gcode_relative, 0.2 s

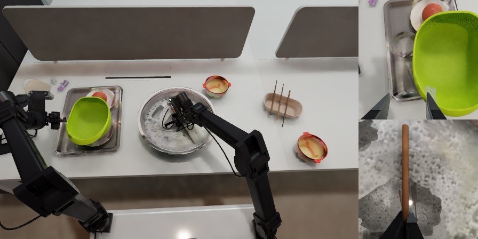R 437 32 72, 43 25 -87, 50 -86 0, 5. L 316 499 227, 57 0 -82, 1 -100 0, 43. Camera -97 24 915, 54 1 -84, 4 -100 2

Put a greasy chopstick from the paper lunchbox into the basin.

T1 G91 G1 X0.2 Y0.0 Z0.3 A0.0 B0.0 C0.0 S0.0
T2 G91 G1 X0.0 Y0.0 Z0.0 A0.0 B0.0 C0.0 S43.8
